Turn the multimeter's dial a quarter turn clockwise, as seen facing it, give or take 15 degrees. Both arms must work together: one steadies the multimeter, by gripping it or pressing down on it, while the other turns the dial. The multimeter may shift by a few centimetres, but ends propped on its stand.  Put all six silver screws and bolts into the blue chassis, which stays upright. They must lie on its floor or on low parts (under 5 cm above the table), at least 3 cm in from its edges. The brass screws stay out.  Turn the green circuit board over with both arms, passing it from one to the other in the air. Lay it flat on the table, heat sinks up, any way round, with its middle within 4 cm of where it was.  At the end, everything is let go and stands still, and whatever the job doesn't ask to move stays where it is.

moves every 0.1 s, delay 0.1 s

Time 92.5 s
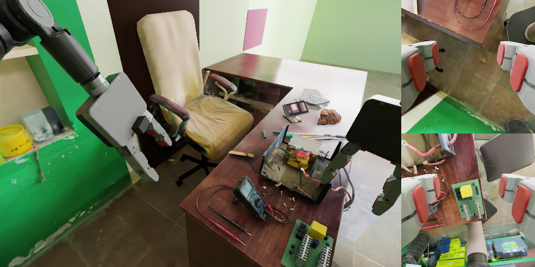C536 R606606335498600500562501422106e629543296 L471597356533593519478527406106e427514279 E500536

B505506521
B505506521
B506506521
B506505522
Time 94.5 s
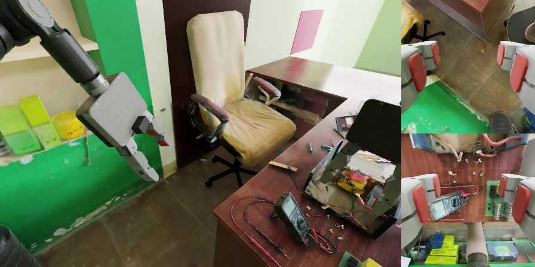C536 R601613334498600500561501421106e623550295 L466605358533593518476527407106e421521282 E500536

B505506522
B504504516
B503503510
B502502506
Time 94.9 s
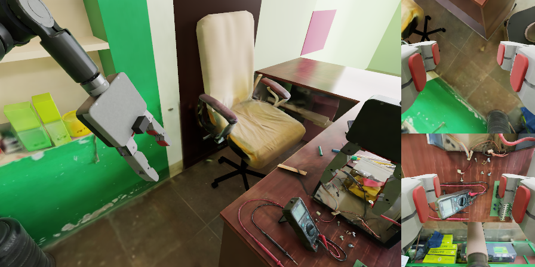C535 R601609333498600500562501422106e623546294 L466600355533593518477527406106e422517278 E500536

hold
hold
hold
hold
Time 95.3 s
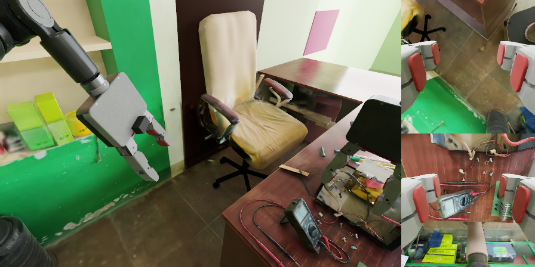C535 R601609332498600500562501421106e624547294 L466600355533593518477527406106e422517278 E500536

hold
R502506498500493499460
R503511496500486499460
R503509497500489500475
R503510497500489500481
R504512497500485500515
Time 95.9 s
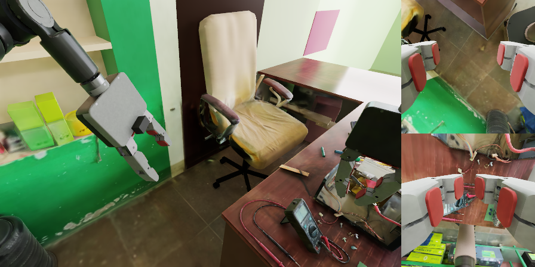C535 R602613331500600501574501433034e625550293 L466600355533593518477527406106e422517278 E500536

R503509497500489500500
R503509497500489500500
R503512497500485500506
R503510497500489500500
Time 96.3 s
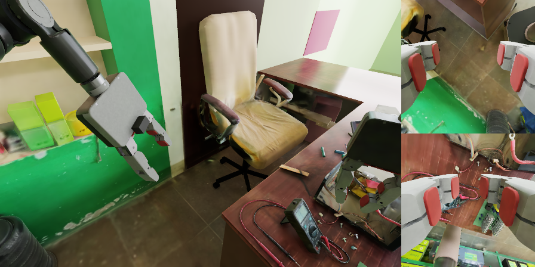C535 R604617330500600501586500449043e628554293 L466600355533593518477527406106e422517278 E500536

R503510497500489500500
R504512497500485500500
R503509497500489500505
R503509497500489500500
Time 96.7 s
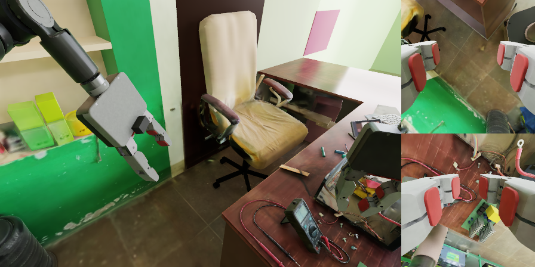C535 R605621329500600501594500467041e631558291 L466600355533593518477527406106e422517278 E500536

R504512497500485500500
R503509497500490500500
R503509497500489500500
R503512496500485500505
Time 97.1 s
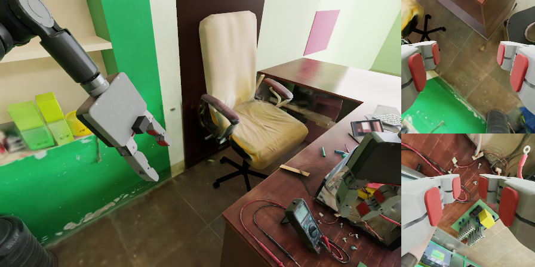C535 R606625327500600501599500485040e634561290 L466600355533593518477527406106e422517278 E500536

R503509497500489500500
R503509497500489500500
R503512496500485500500
R503510497499489499505
